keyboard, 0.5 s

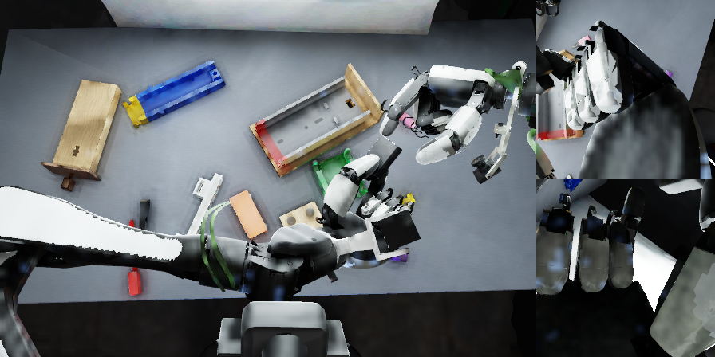R 190 611 245, -87 -15 -48, 49 -48 -73, 55, tips 38 111 70, 39 32 79, 25 72 4, 39 72 -9, 55 69 -26. L 146 618 209, 2 13 99, 60 79 -12, 18, tips 31 -91 68, 31 -49 68, 17 -69 6, 32 -69 -7, 46 -70 -20. Camera 867, -2 96 29, 100 2 0

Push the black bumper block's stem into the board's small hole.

R> a15 r1 s7 i1 q1 j1 x4 L> x18
